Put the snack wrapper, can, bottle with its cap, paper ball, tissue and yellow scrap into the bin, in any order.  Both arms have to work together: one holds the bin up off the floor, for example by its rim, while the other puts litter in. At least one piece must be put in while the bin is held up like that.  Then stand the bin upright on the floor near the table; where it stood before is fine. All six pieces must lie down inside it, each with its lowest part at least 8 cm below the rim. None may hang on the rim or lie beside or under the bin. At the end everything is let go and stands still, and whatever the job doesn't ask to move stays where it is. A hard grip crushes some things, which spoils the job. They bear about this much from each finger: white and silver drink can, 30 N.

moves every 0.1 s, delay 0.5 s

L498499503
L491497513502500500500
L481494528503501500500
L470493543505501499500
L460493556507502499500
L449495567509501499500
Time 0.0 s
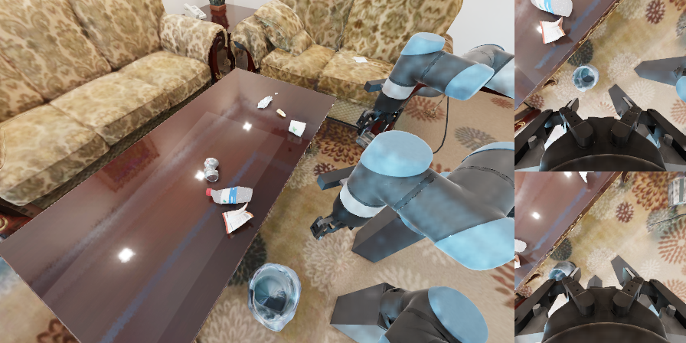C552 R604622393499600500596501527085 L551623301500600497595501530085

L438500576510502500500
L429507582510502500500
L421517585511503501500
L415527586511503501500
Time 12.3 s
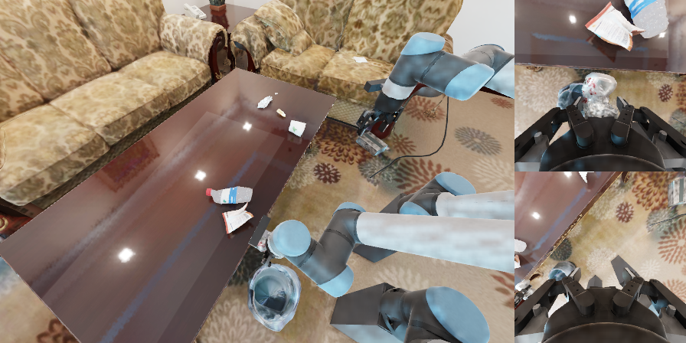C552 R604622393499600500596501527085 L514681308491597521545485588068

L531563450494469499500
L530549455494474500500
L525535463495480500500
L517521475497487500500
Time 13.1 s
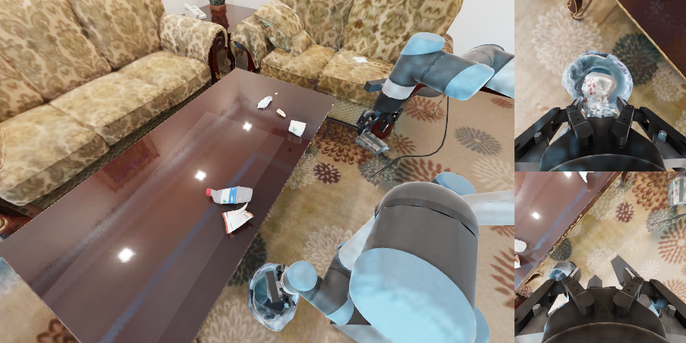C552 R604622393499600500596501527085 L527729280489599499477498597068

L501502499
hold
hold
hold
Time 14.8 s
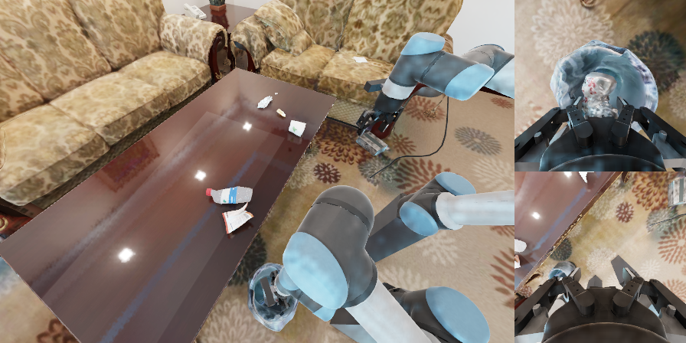C552 R604622393499600500596501527085 L522754280491599493468504595068

L507543492499499499500
L503519496
L500504499
hold
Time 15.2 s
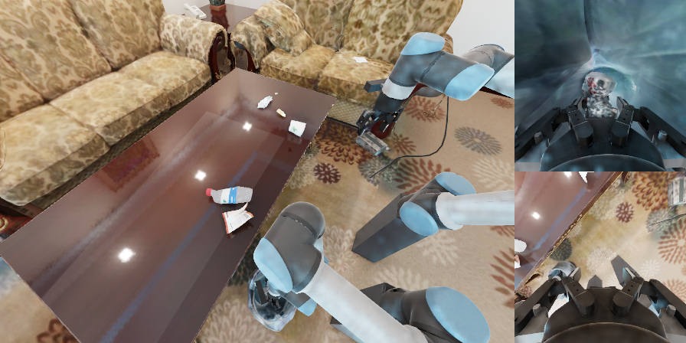C552 R604622393499600500596501527085 L520789280495599488468510594068

hold
hold
L499499500500500500509
L499499501500500500509
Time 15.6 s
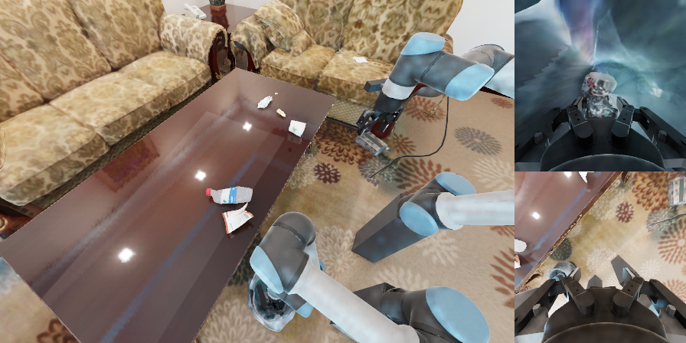C552 R604622393499600500596501527085 L522803277496599487468512594068

L498487503501500500509
L496476504
L494457507502501502500
L493447508
L494438508502501502500
L496438507502500502500
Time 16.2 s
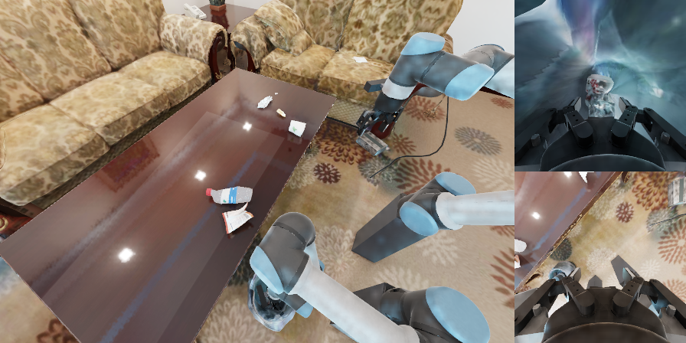C552 R604622393499600500596501527085 L522803277497599487468512594077

L500439504503500502500
L503439502503500502500
L506439500502501502500
L509439498502501502500
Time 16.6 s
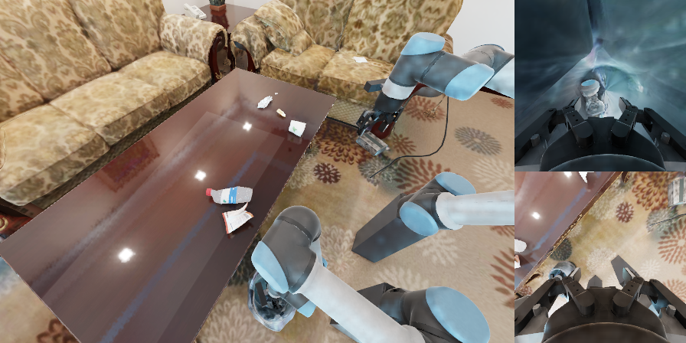C552 R604622393499600500596501527085 L520788279495599488468509594077

L513440495502501502500
L516441493503500502500
L517442493503500502500
L517442494503500502500
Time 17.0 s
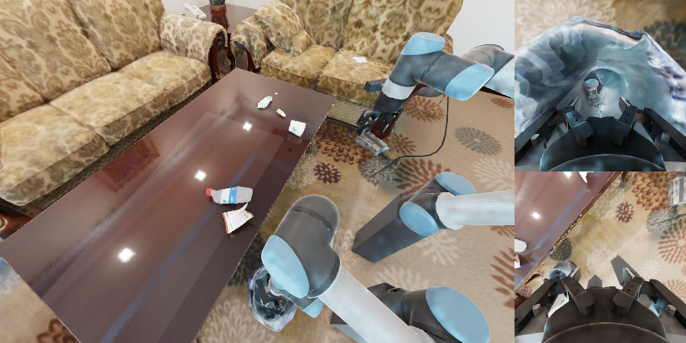C552 R604622393499600500596501527085 L520766280493599492468506595077

L503444503502501502508
L490445512501501501508
L476448521500500501507
L473449523
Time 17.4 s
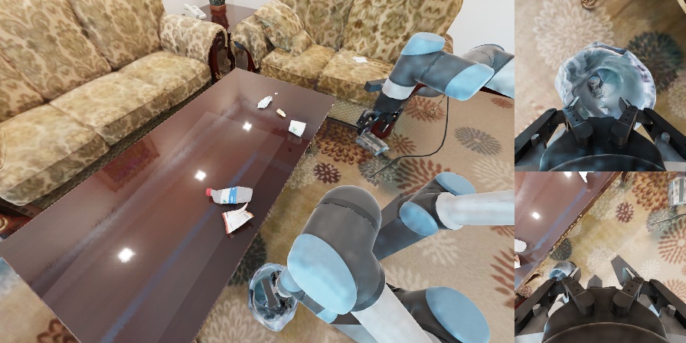C552 R604622393499600500596501527085 L524748278491599494468503595077

L470450523
L470450523
L469449522
L469450522501500500500
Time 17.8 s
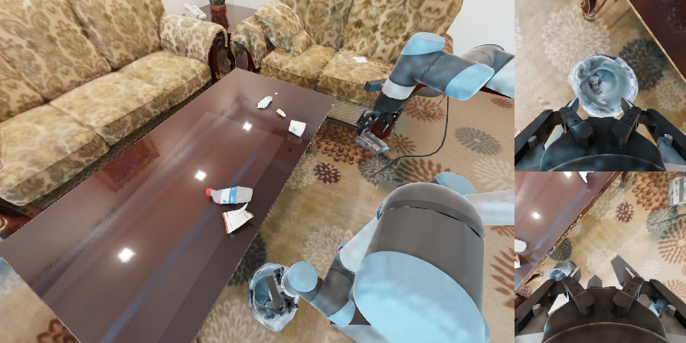C552 R604622393499600500596501527085 L525725279489599496469500595085

L480467514
L491485507
hold
hold
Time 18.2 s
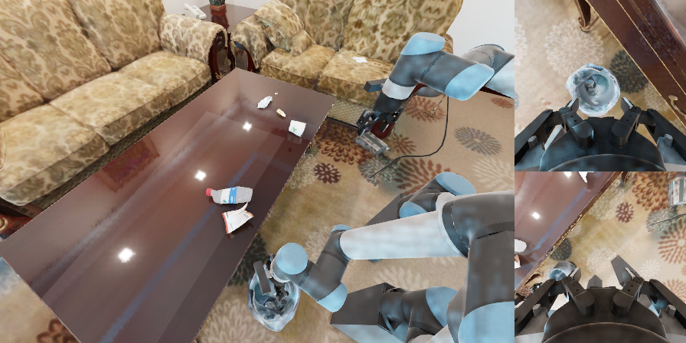C552 R604622393499600500596501527085 L515708287489599496468500595085

hold
hold
L491494514503500502500
L472478548510497504500
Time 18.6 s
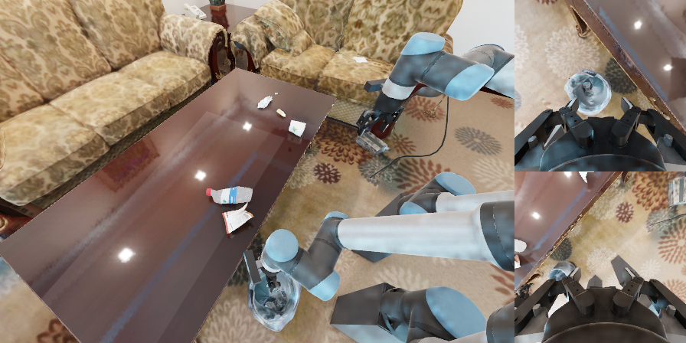C552 R604622393499600500596501527085 L509697291489599497468500595085

L452457590518495507500
L444441616523493507500
L453439614523494506500
L470454582517496503500
L488479541508498501500
L498497511
L501504501
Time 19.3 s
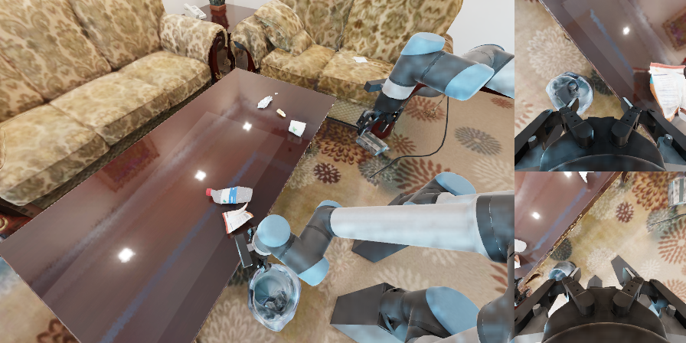C552 R604622393499600500596501527085 L498687311483598510465484592085

L501503501
L501503501
L501502501
hold
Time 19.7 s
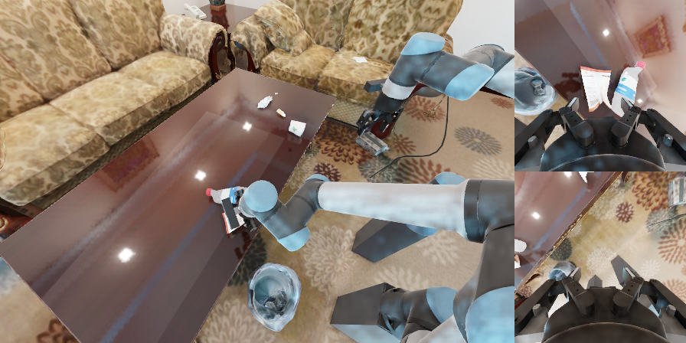C552 R604622393499600500596501527085 L487672337478593528462466586085

hold
hold
hold
L499506501
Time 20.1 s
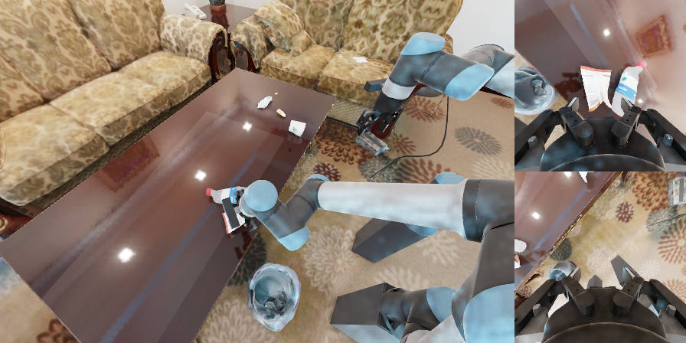C552 R604622393499600500596501527085 L487672337478594527461466586085

L499512502
L498517503
L499517503
L499517503
L499516502
L498516502
L497516503
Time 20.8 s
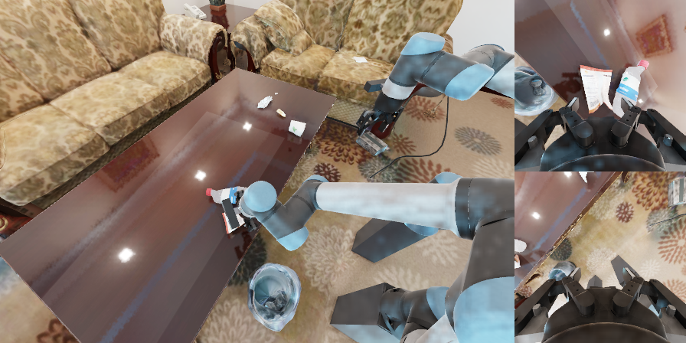C552 R604622393499600500596501527085 L487675338478594527461466586085

L497516504
L496516504
L496516504
L496515504
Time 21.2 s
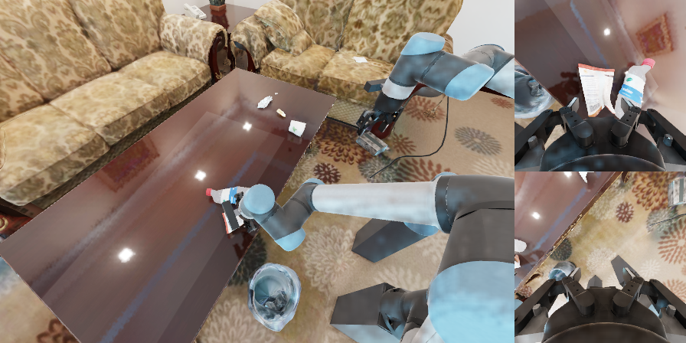C552 R604622393499600500596501527085 L487681339478594527461466586085

L497509503
L498503501
L499499500500499501460
L499499500500499501460
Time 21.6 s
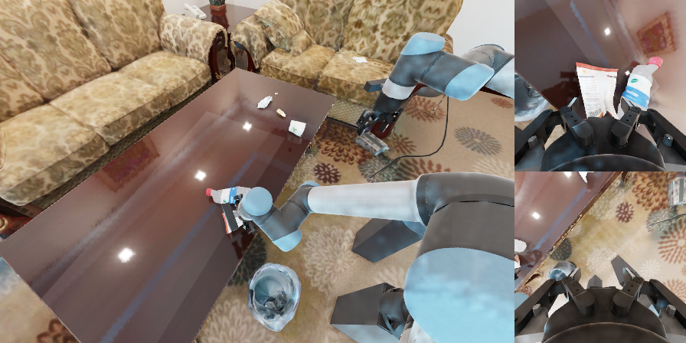C552 R604622393499600500596501527085 L486686340478594527461466586085

L499499500500499501460
L500499500500500500460
L500499500500500500460
L500499500500500500460
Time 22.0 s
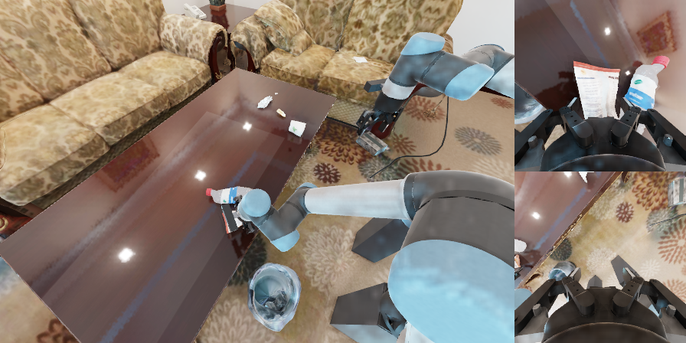C552 R604622393499600500596501527085 L485690341478594527461466586084

L500499500500500500460
hold
hold
hold
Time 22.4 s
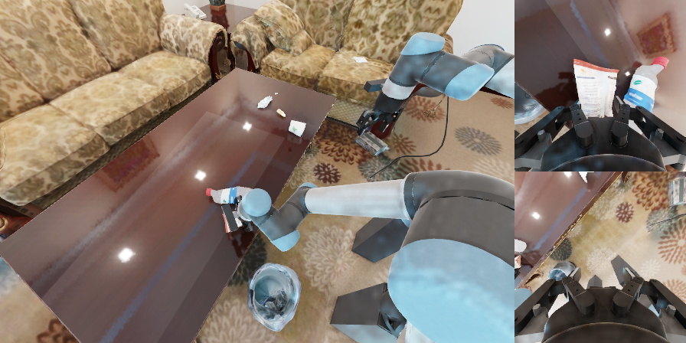C552 R604622393499600500596501527085 L485690341478594527461466586058

hold
L501487499
L502475499
L515462490
L528459481
L524472483
L511488493
hold
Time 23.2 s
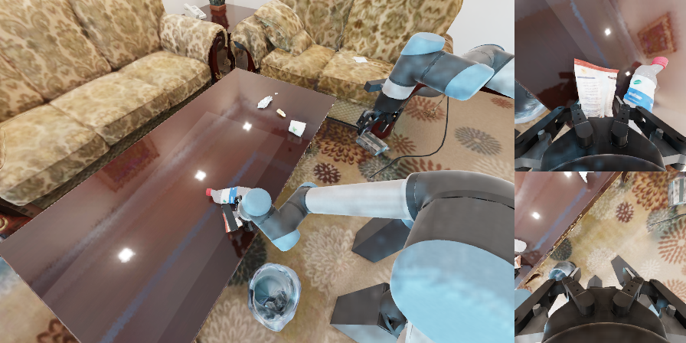C552 R604622393499600500596501527085 L485688341478594527461467586058

hold
hold
hold
L504506488
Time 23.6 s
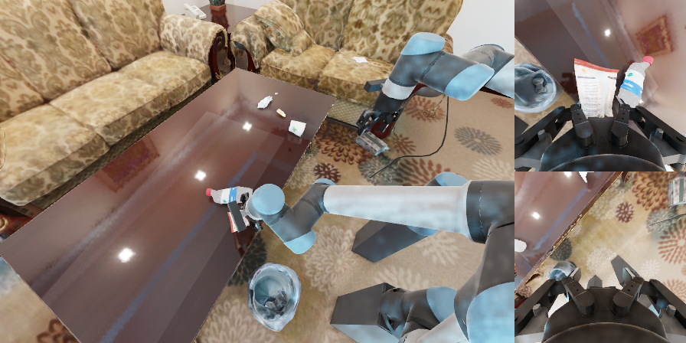C552 R604622393499600500596501527085 L492676336478594527461466586058

L514517458
L528529423
L542534402
L547530407
L538519434
L519508469501500500460
L504501492501500500460
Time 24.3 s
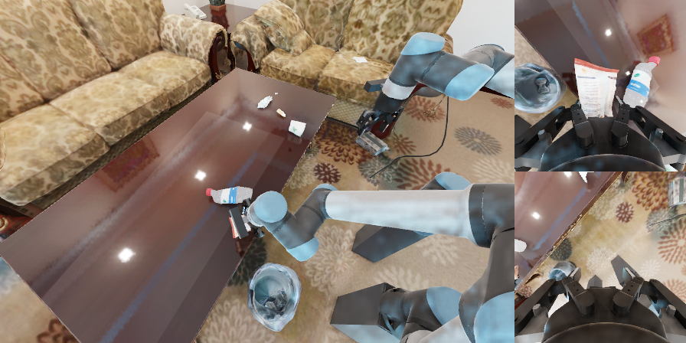C552 R604622393499600500596501527085 L495679328478594527461467586057

L499499499501500500460
L499499499500500501460
hold
hold
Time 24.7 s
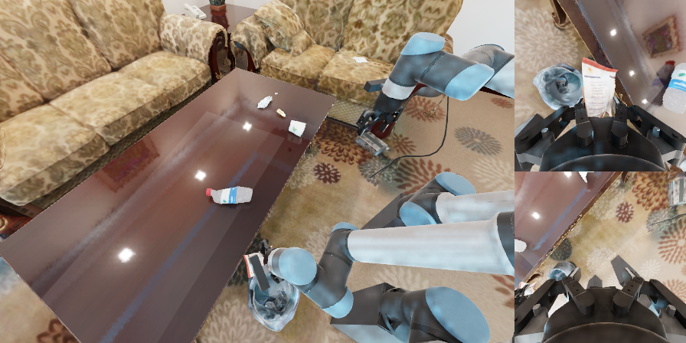C552 R604622393499600500596501527085 L509689299478594526461467586047

hold
hold
L501508498498501500490
L505529491495506499490
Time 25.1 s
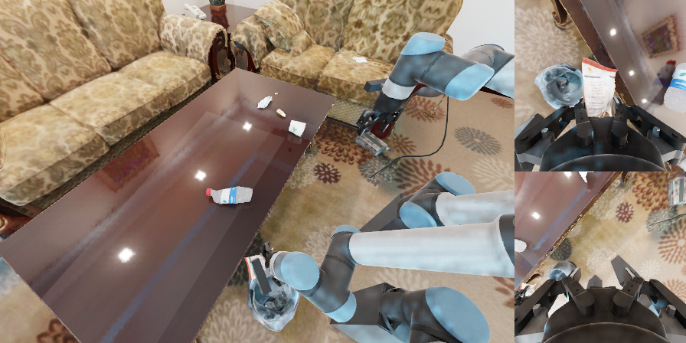C552 R604622393499600500596501527085 L510689298478594527461466586047

L512557482489513499490
L521580471485519498490
L530590463482523497490
L537589457482525495490
L540578456484524494490
L537561461487520494490
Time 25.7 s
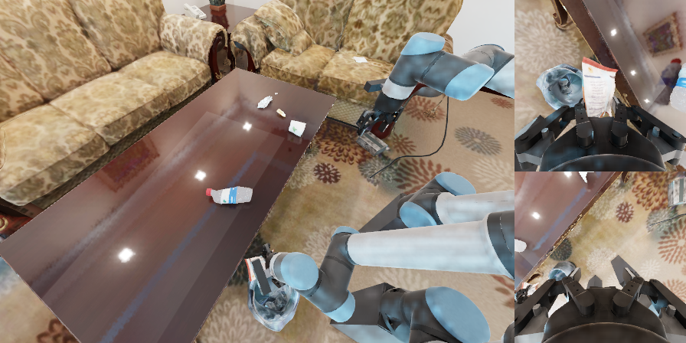C552 R604622393499600500596501527085 L510695296479595525465469588047

L527539473492513496490
L514518487496506498490
L505505496
L501501499
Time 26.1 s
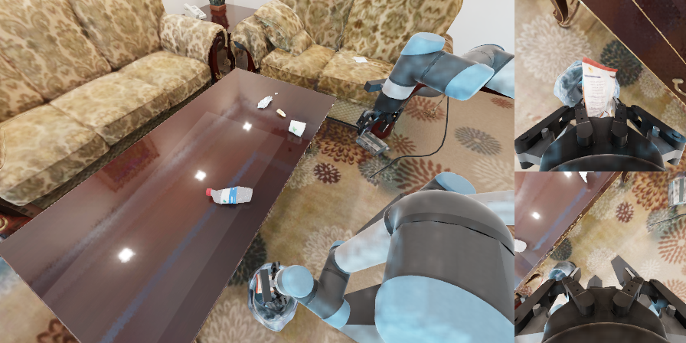C552 R604622393499600500596501527085 L521725283487599509490489599047

hold
hold
L499506501
L493522507500500499490
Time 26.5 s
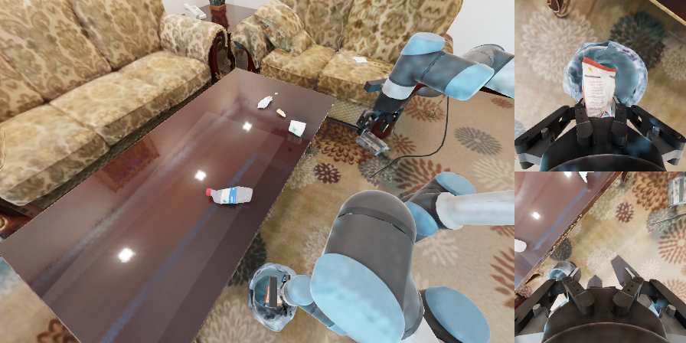C552 R604622393499600500596501527085 L529738275492600502505499600047

L485544514501500498490
L481567520501500496490
L483584521502500495490
L489596518502500495490
L496599513503500496490
L503592507502500496490
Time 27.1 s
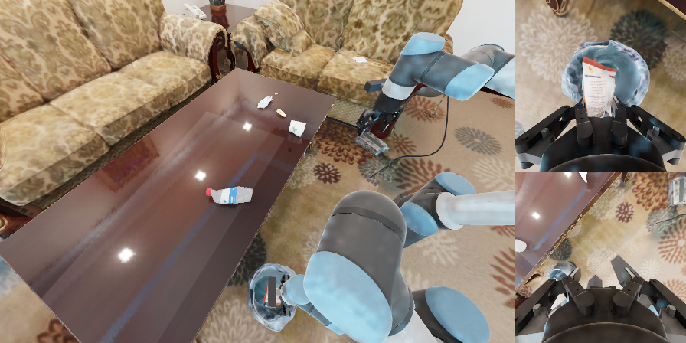C552 R604622393499600500596501527085 L528740275492600501505499600047

L508575502502500497490
L508550500
L505523499
L501506500
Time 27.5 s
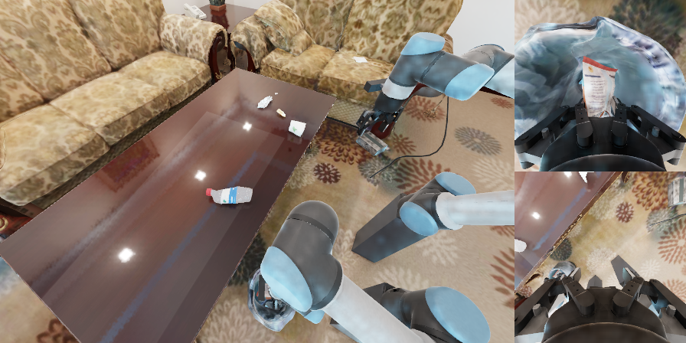C552 R604622393499600500596501527085 L522772283498600504505496600046

hold
hold
hold
L500500501500500499520
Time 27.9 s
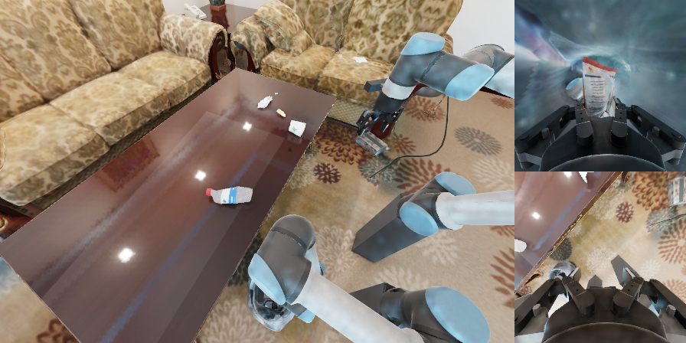C552 R604622393499600500596501527085 L524796284501600506505494600046

L500500500500500499520
L497487500500500500520
L495474500500500501514
L493454500499500502500
L493444499
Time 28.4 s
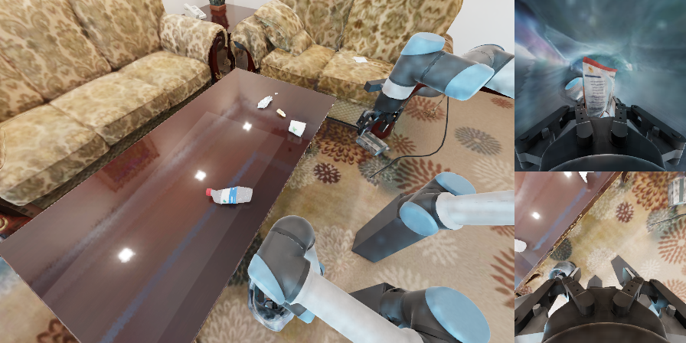C552 R604622393499600500596501527085 L524797284502600506505494600046

L495436497498500503500
L497436495498500503500
L502436492498500503500
L505436490499500503500
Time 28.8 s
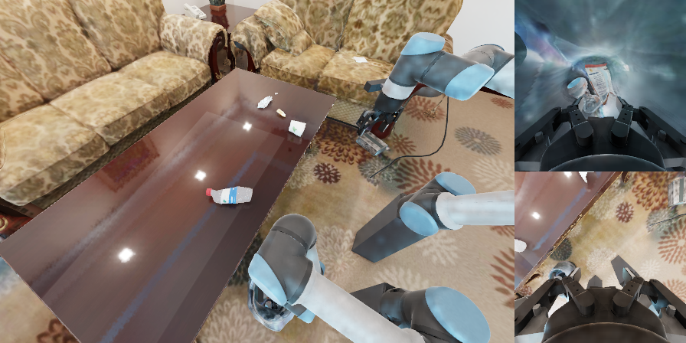C552 R604622393499600500596501527085 L523791284502600506505494600066

L510438487499500503500
L512439485498500503500
L513443483498501502493
L513447481498503502493
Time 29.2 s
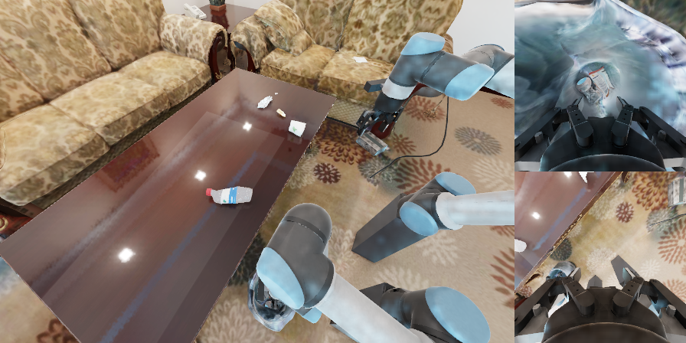C552 R604622393499600500596501527085 L522770283498600504505497600066

L505464483499510500494
L498479485498517498500
L488486484498521497500
L484482480498521497500
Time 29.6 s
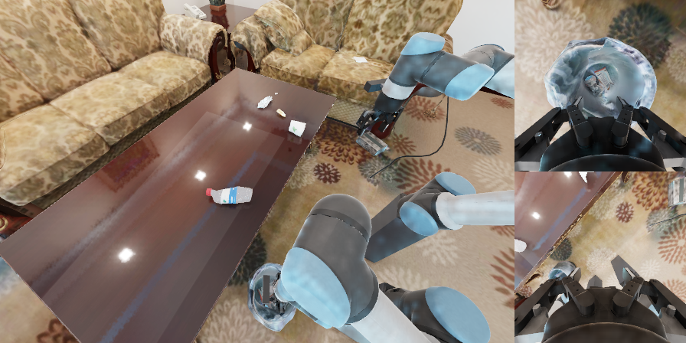C552 R604622393499600500596501527085 L525748278495600502505498600066

L487485486499513498500
L494493493500506499500
hold
hold
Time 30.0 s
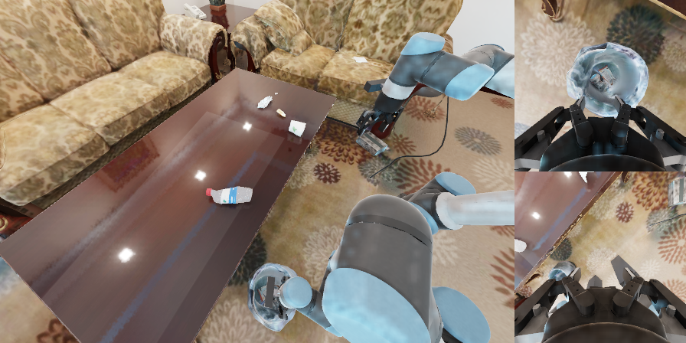C552 R604622393499600500596501527085 L526736272495600501519500598060

hold
hold
L495503498500502499500
L483511493500506499500
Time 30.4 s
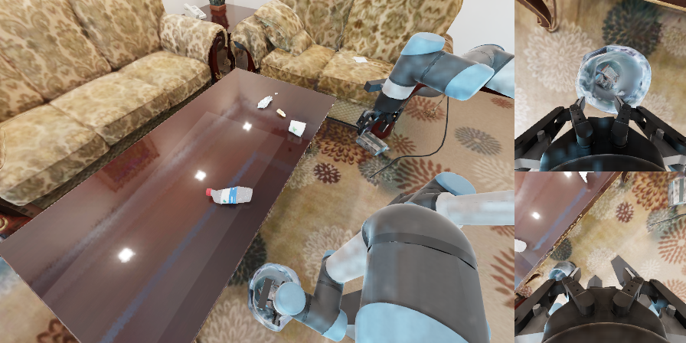C552 R604622393499600500596501527085 L523732268497600500533501594060

L468522486499511499500
L460529479499513498500
L462530476499513498500
L473522480500509498500
L488512490500505499500
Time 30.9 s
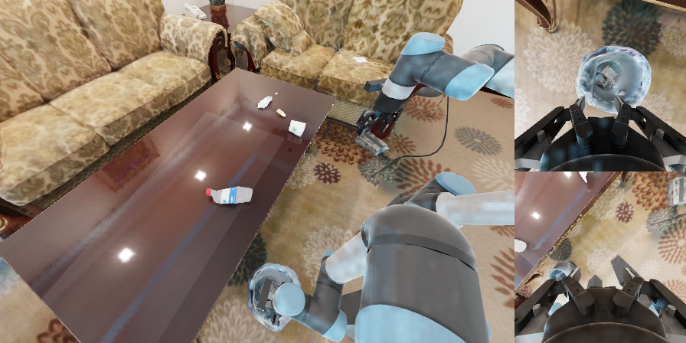C552 R604622393499600500596501527085 L522732268498600501535500594060

L498504497
L501502500
L501502499
L501502500
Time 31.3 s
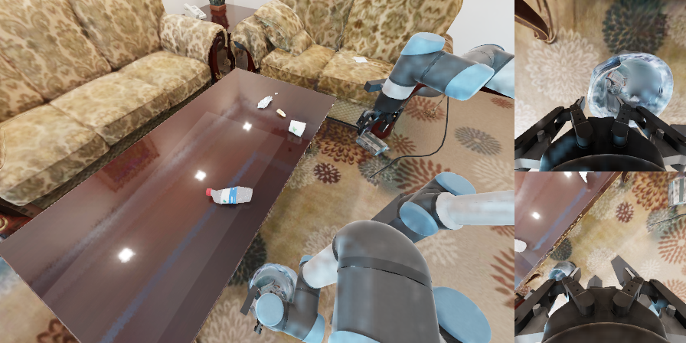C552 R604622393499600500596501527085 L508741261499600500548500588060

L502502499
L501501500
hold
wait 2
L500506500
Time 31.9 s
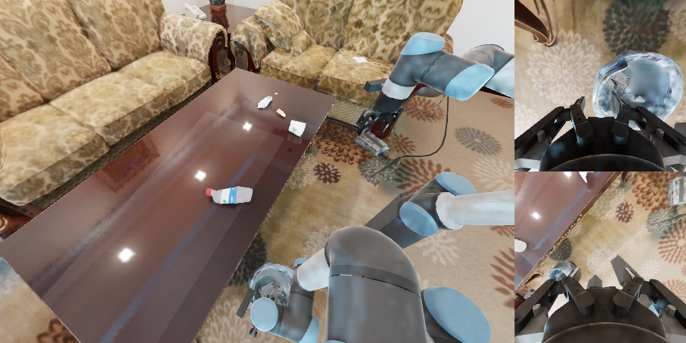C552 R604622393499600500596501527085 L506743259500600500551500586060

L501512501
L501517501
L501517501
L500516501
L500516502
L500515502
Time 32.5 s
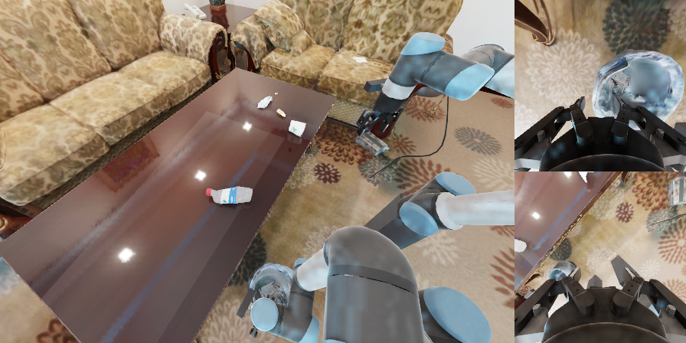C552 R604622393499600500596501527085 L507744259500600500551500586060

L499516502
L499516501
L499517501
L499516501
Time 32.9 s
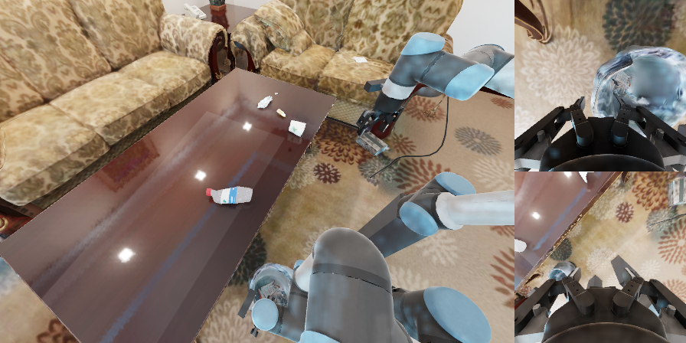C552 R604622393499600500596501527085 L507750259500600500551500586060

L499516501
L498516501
L499516501
L499510501500500501460
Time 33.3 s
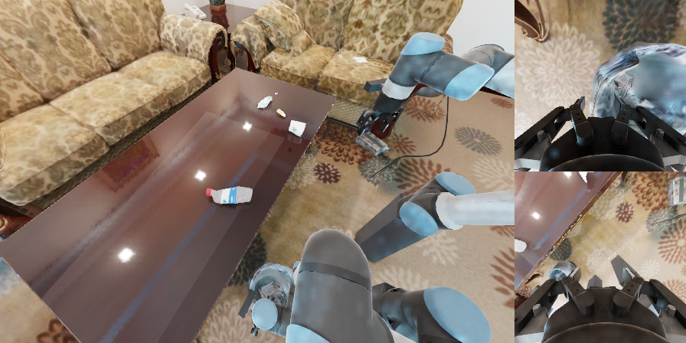C552 R604622393499600500596501527085 L508756260500600500551500586060

L499504501500500500460
L499500501500500500460
L499500501500500500460
L499499501500500501472
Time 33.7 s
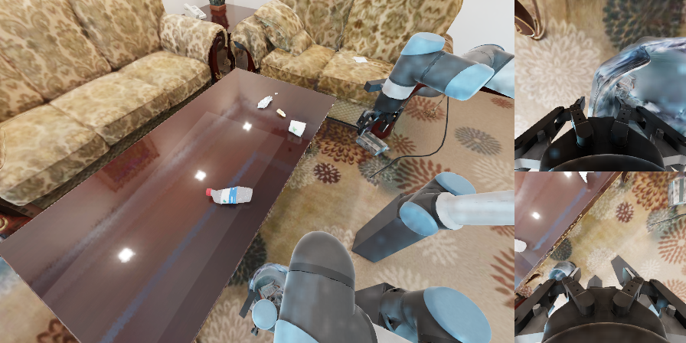C552 R604622393499600500596501527085 L508762260500600500551500586060

L499499500500500500482
L500500500500500500494
L500500500500500500494
L500499500500500501494
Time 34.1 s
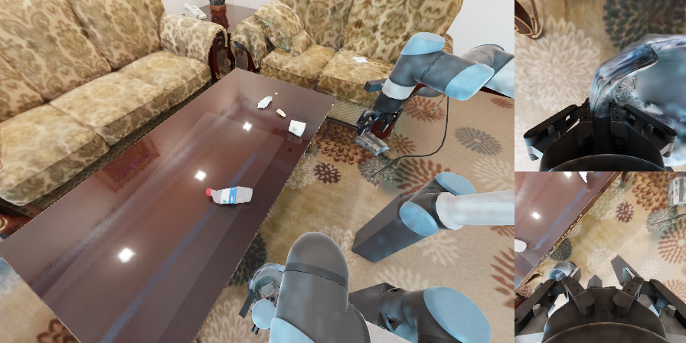C552 R604622393499600500596501527085 L508764260501600500551500586023

hold
hold
hold
hold
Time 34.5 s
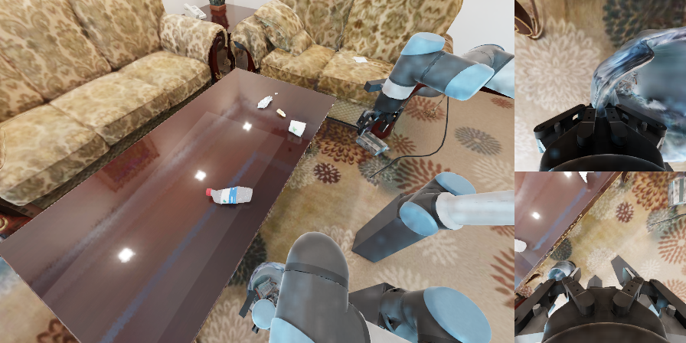C552 R604622393499600500596501527085 L507764260500600500551500586006

L502491504
L505481508
L515471521
L523468530
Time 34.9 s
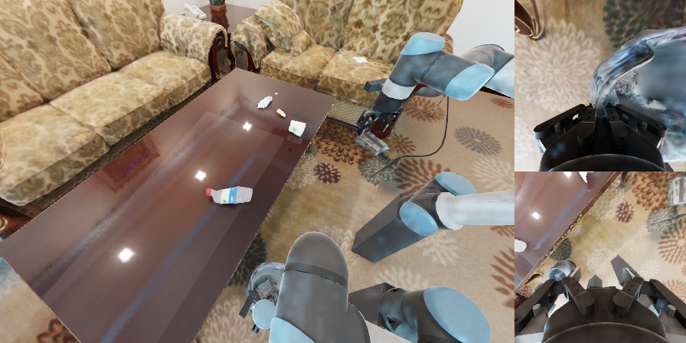C552 R604622393499600500596501527085 L508764260500600500551500586006

L530467537
L530466536
L531466536
L531466536
L531466536
